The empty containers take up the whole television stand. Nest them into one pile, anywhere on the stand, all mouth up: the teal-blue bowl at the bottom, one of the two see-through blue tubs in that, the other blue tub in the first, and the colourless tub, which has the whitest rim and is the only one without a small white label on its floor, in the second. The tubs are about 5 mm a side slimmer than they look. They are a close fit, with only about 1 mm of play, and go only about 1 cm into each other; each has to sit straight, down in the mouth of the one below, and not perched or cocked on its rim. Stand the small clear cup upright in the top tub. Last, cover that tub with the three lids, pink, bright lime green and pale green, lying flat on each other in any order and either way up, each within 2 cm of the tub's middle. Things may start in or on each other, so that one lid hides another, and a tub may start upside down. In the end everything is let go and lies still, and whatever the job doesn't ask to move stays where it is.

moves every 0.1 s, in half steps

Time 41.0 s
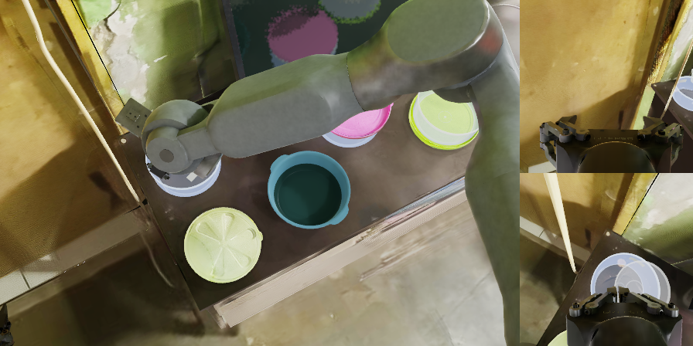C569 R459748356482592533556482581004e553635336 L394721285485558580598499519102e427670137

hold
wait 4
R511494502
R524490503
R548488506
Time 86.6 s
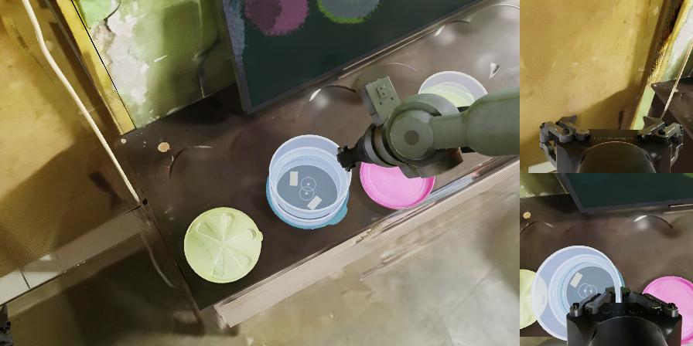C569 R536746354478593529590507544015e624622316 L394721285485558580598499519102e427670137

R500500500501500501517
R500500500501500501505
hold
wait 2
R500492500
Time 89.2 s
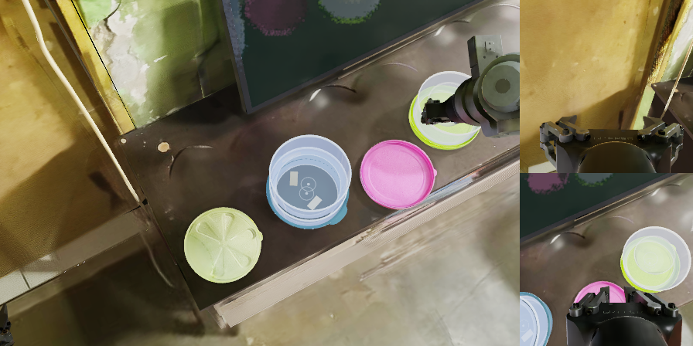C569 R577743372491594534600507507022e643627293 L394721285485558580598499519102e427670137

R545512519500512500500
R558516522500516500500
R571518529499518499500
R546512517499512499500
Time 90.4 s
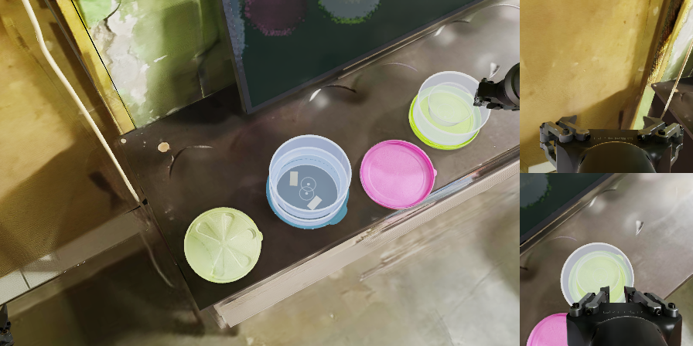C569 R606750383501594535598506481022e644629292 L394721285485558580598499519102e427670137

R526506513501506499500
R519506509501506499500
R513504504
R510502504
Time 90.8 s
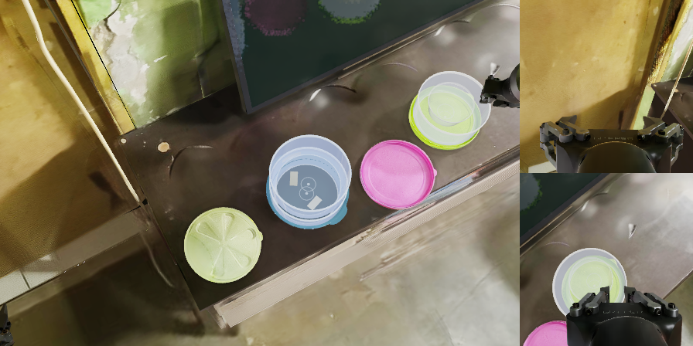C569 R609751385502594535597506478022e644629292 L394721285485558580598499519102e427670137

R512502505500502500500
R513504506500504500500
R512504505
R512504505
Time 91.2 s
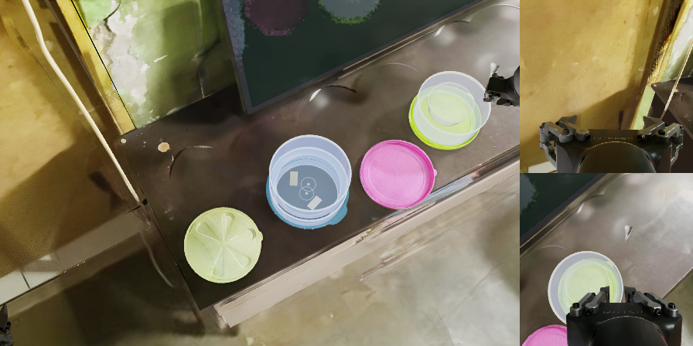C569 R611751386503594535597506476022e643629293 L394721285485558580598499519102e427670137

R510502504499502499500
R507502501
hold
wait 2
R501510501
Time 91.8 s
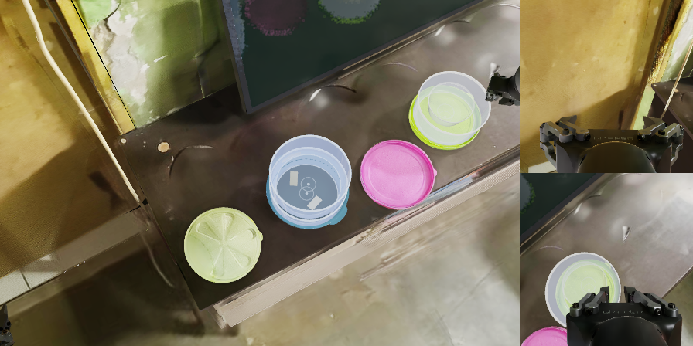C569 R612752386503594535597506475022e643629294 L394721285485558580598499519102e427670137

R503520503
R503532500
R503538500
R504540498
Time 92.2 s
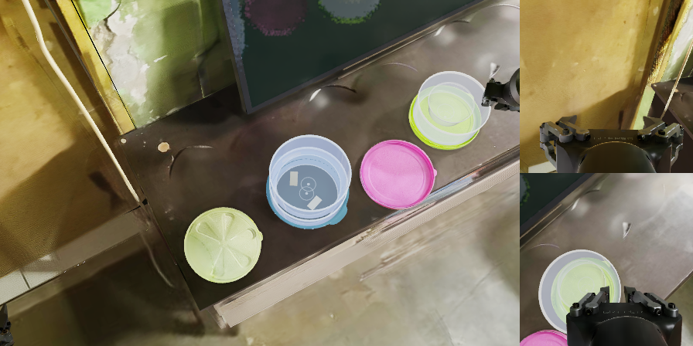C569 R612758387503594535597506475022e641629297 L394721285485558580598499519102e427670137

R503536500
R503526500
R501518499
R500510500501502501478
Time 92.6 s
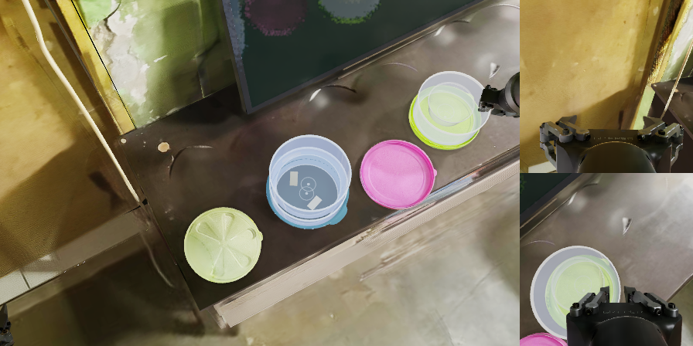C569 R612763387504594535597505475022e638630301 L394721285485558580598499519102e427670137

R500504500500500500478
R500500500500500500488
hold
hold
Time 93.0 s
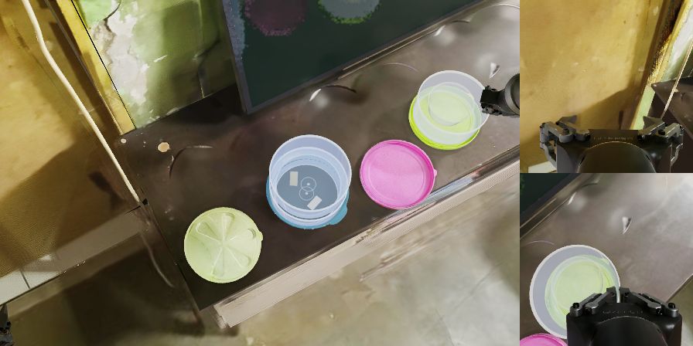C569 R612763386503594535597506475005e639630300 L394721285485558580598499519102e427670137

hold
R500480500
R500460500
R497448506
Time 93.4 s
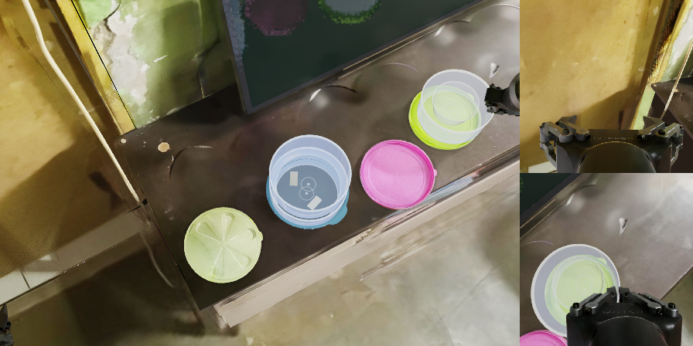C569 R613759385504594534597505474005e640629298 L394721285485558580598499519102e427670137

R492444509
R493464507
R493484507
R496496504
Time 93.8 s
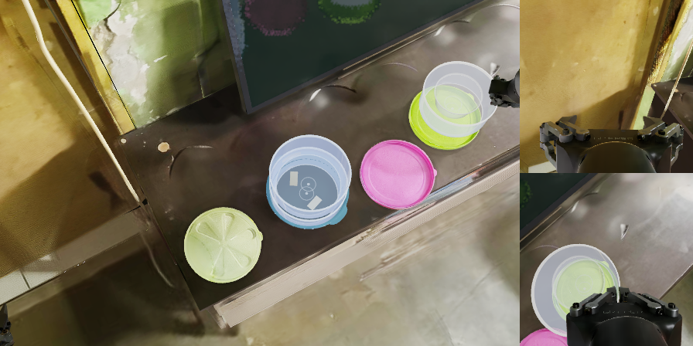C569 R613754386504594534597506475005e643629294 L394721285485558580598499519102e427670137

R497496506
R497496506
R496496504
R497498503
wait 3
R490490496500496500496
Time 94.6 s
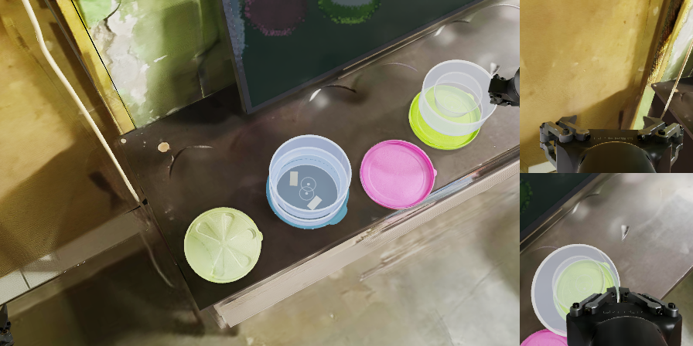C569 R612753386503594535597506475005e643629294 L394721285485558580598499519102e427670137

R480480493500494500496
R455460481500488500496
R436446470500482497496
R416436465501478499496
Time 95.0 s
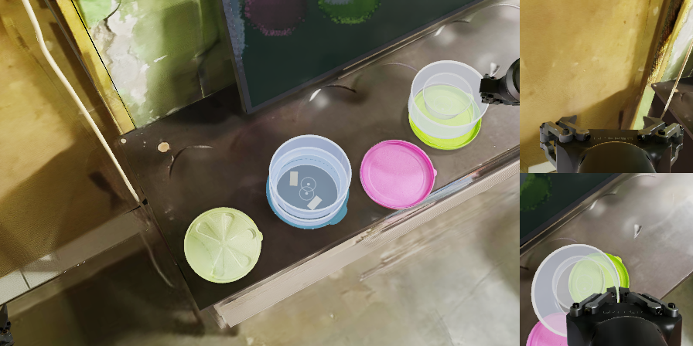C569 R603745382502594535599503485005e645629290 L394721285485558580598499519102e427670137

R410434462501476499496
R411432461501476499496
R412432464501476499496
R413432462501476499496
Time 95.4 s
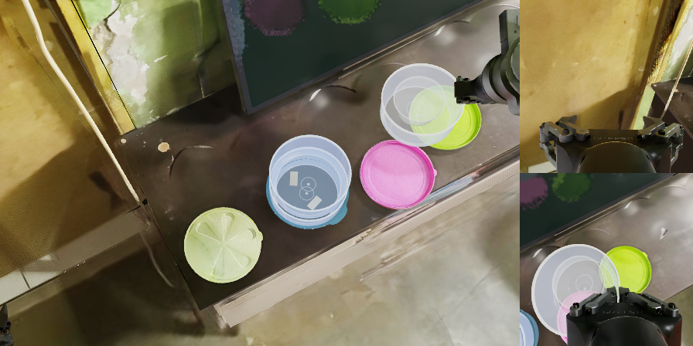C569 R586731374498594535600501502005e647630287 L394721285485558580598499519102e427670137

R413432462501476499496
R423448466501480499496
R429464471501482499496
R442474472500484497496
